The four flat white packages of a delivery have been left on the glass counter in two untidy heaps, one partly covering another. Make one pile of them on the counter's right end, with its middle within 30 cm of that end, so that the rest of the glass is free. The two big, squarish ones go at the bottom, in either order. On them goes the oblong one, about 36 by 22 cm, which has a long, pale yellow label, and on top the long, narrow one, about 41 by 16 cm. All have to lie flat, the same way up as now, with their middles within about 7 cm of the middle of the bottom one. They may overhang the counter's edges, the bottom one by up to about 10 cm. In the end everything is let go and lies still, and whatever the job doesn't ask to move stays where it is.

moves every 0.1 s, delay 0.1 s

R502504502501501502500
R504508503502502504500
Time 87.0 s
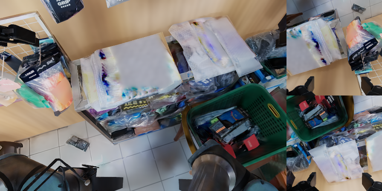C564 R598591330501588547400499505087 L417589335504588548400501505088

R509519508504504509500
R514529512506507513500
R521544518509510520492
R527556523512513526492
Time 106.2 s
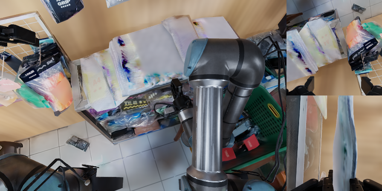C564 R537671361471500596496400499026 L417589335504588548400501505088

R598501530
R598501530
R599500531500501500490
R599500531
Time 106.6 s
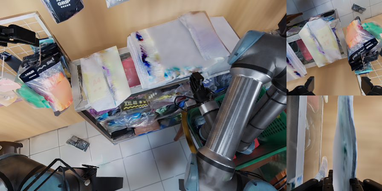C564 R558671368471500596496400499026 L417589335504588548400501505088

R599500531
R599500531
R598500531
R598500531
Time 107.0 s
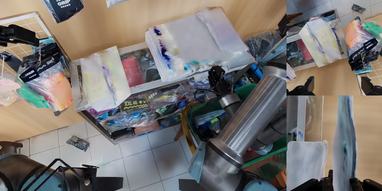C564 R584672377472500596496400499026 L417589335504588548400501505088

R589503528499500500490
R580505525497500499490
R563510519495500498490
R550513515493500498490
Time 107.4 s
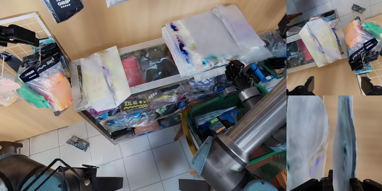C564 R602673383472502596495400501026 L417589335504588548400501505088

R535512510494500498490
R524511507495500499490
R515508504496500499490
R509505502
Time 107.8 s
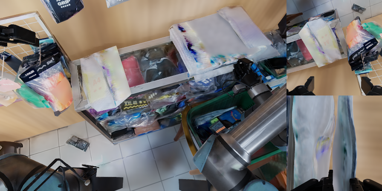C564 R610676386472507596494400506026 L417589335504588548400501505088

R505503501
R502501500
hold
hold
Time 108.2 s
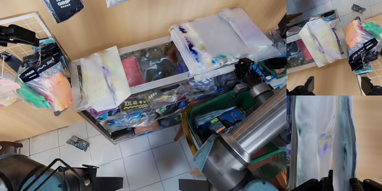C564 R611676386472509596493400507026 L417589335504588548400501505088

hold
hold
R500499501498500500515
R500499502496501500515
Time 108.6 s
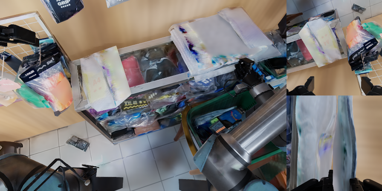C564 R611676386472509596493400507026 L417589335504588548400501505088

R499498504490501500536
R498497507484501499536
R497498507479501498540
R497499505476500497531
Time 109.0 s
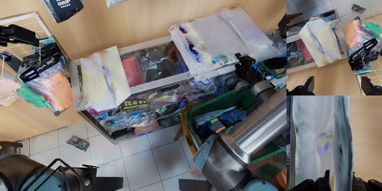C564 R611675387474518595493402517047 L417589335504588548400501505088

R498502499476500496523
R499504493477500495509
R502504481483500496507
R505504470488499497500
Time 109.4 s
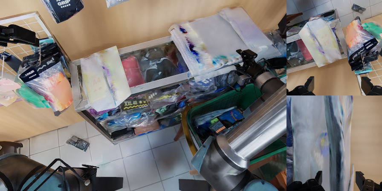C564 R612675387475537590490407535070 L417589335504588548400501505088

R507503466493499498500
R509502464497500499500
R507501471
R506500477
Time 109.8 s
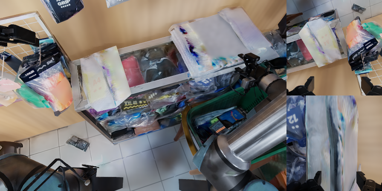C564 R613676379475542587488409541070 L417589335504588548400501505088

R504500486
R502500492
R501500496
hold
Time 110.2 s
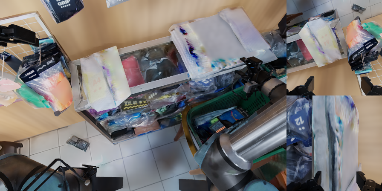C564 R614676375475542587489409541070 L417589335504588548400501505088

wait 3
R496499499
R491499497500499500500
R476499493500497500500
R463498489500495500500
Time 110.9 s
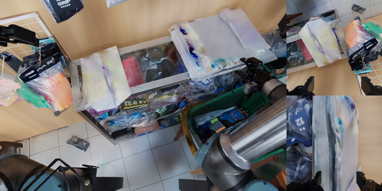C564 R613676374475542587489409541070 L417589335504588548400501505088

R442497483500493500491
R427497478501491500491
R413496474501490500486
R404496471501489500486
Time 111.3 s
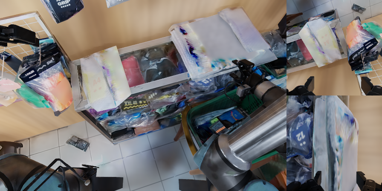C564 R599676370470542586486409539067 L417589335504588548400501505088

R398496469501488501484
R395496468500488501490
R394498469501489501489
R393500471501490501492
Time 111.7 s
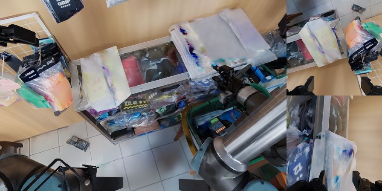C564 R574674363462541583483409537054 L417589335504588548400501505088

R393504475502492501494
R392507479502493501500
R392509480503495502500
R392510479505496503500
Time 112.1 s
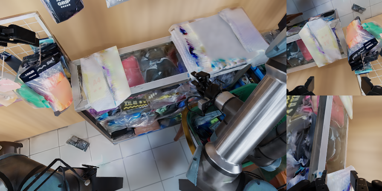C564 R548676357456540580480408535048 L417589335504588548400501505088

R394511474508497505500
R395511468511498507500
R397511462514499509500
R398512458516499510500
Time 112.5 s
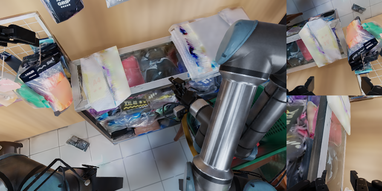C564 R520679350452531582484405526048 L417589335504588548400501505088

R401515453517500511500
R404517449517500511500
R408521445517500511500
R411524443516500511500
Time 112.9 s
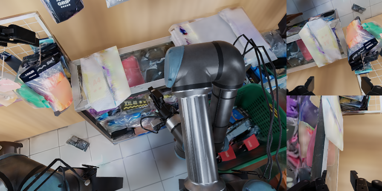C564 R499682341451517585490401514048 L417589335504588548400501505088

R415525447513499509500
R418524452511499508500
R425521461507500506500
R430518468505500504500
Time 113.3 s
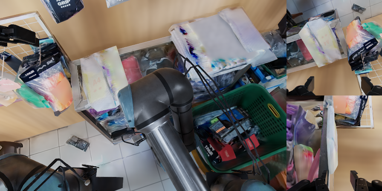C564 R479688329449503586498400503048 L417589335504588548400501505088

R444514477503500503500
R457511483
R472507489
R483505493
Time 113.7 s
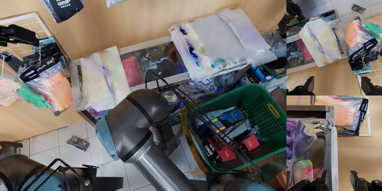C564 R466691323449500586500400500048 L417589335504588548400501505088

R491503496
R495502498
R498502499
R499502499
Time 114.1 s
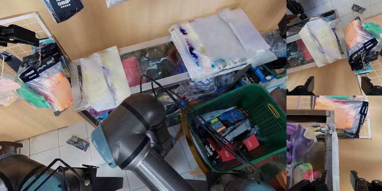C564 R464691323449500586500400500048 L417589335504588548400501505088

R499502499
hold
hold
hold
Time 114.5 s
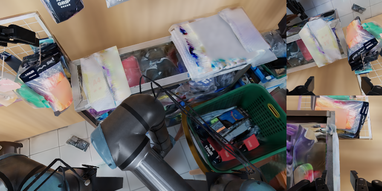C564 R464691322449500586500400500048 L417589335504588548400501505088

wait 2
R500499502
R499499503
R496499508
R494499512
R490499518
R487498523
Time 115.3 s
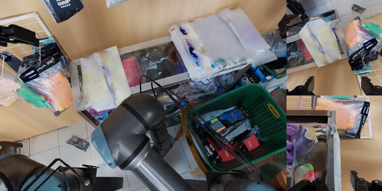C564 R463692324449500586500400500048 L417589335504588548400501505088

R484498527
R483498529
R484498528
R485498525
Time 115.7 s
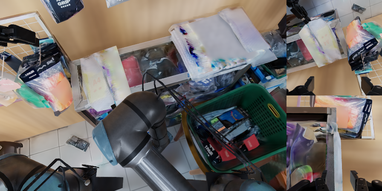C564 R459692330449500586500400500048 L417589335504588548400501505088

R489498520500500500460
R492498515500500500460
R495498510500500500460
R497498507
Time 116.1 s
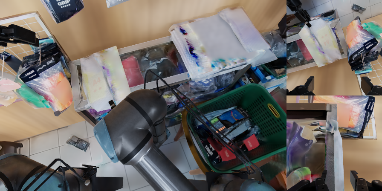C564 R456692334449500586500400500041 L417589335504588548400501505088

R498498504500500500460
R499497503500500500473
R499499502500500500486
R500498502500500500490
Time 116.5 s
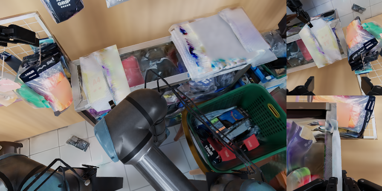C564 R456692335449501586500400501010 L417589335504588548400501505088

R500498501501500500490
R500498501501500500490
hold
hold
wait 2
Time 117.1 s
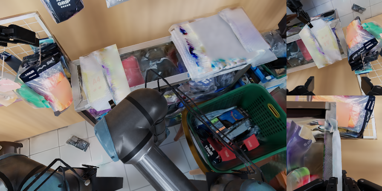C564 R456691336449500586500400500010 L417589335504588548400501505088

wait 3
R501498500
R501494500
R503484500
R505474500
R506467500
R507462501
R507467501
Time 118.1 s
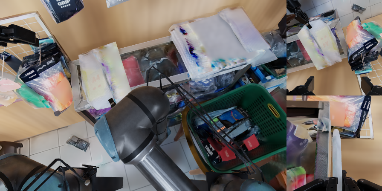C564 R457685336449500586500400500010 L417589335504588548400501505088

R506472501
R504482500
R502489500
R501494500
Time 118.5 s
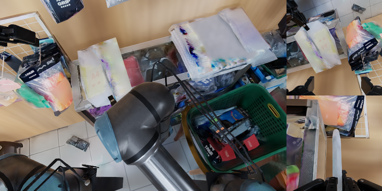C564 R458679336449500586500400500010 L417589335504588548400501505088

R501497500
hold
hold
hold
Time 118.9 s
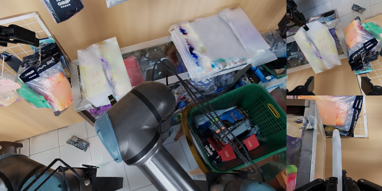C564 R458678336449500586500400500010 L417589335504588548400501505088

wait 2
R504499501
R508497503
R520491507
R531485510
R547478515
R560471519
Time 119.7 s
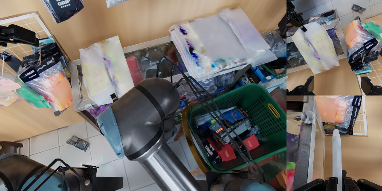C564 R464675338449500586500400500010 L417589335504588548400501505088

R572469522
R580469524
R585476526
R589482527
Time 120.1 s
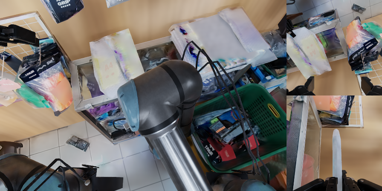C564 R481668344449500586500400500010 L417589335504588548400501505088

R591489527
R592494527
R593497527
R594500527499501500490
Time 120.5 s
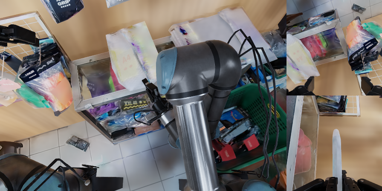C564 R503665351449500586500400500010 L417589335504588548400501505088

R594501528
R594501528
R594501528
R595501528
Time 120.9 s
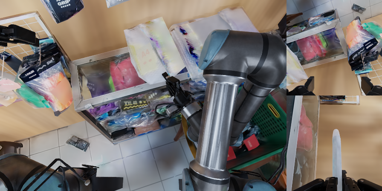C564 R526665359450500586500400500010 L417589335504588548400501505088

R595501528
R595500528
R595500528
R596500528
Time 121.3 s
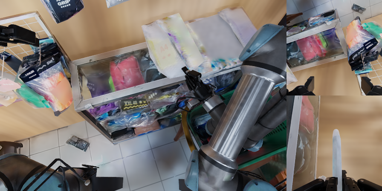C564 R549666366450501587500400501010 L417589335504588548400501505088

R596500528501501500490
R596500529
R592501528500501500490
R589502527
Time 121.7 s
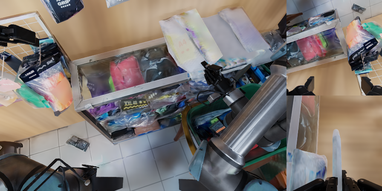C564 R574666374450500587500400500010 L417589335504588548400501505088

R577506523497501498490
R565510519495500497490
R550514514493500496490
R538517511492500496490
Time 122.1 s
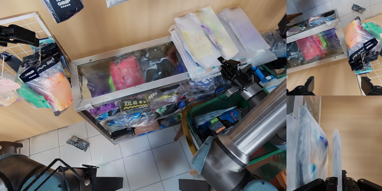C564 R591668379451504587498400504010 L417589335504588548400501505088

R526515507493500496490
R517513505495500497490
R510509503497500498490
R505506502
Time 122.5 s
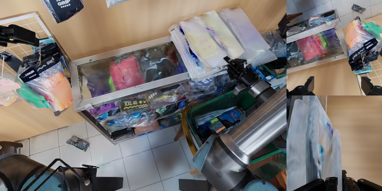C564 R596671380451510587496400509010 L417589335504588548400501505088

R503504501
R501502500
hold
hold
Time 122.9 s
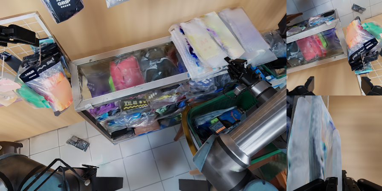C564 R596671381451510587495401509010 L417589335504588548400501505088

hold
R500499501497500499519
R499498502495500497519
R498496504490500494540
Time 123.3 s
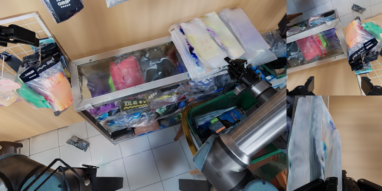C564 R597671381451512587495401510010 L417589335504588548400501505088

R496494505485500491540
R496496504481499489540
R496498501478499488532
R500500493480499489522
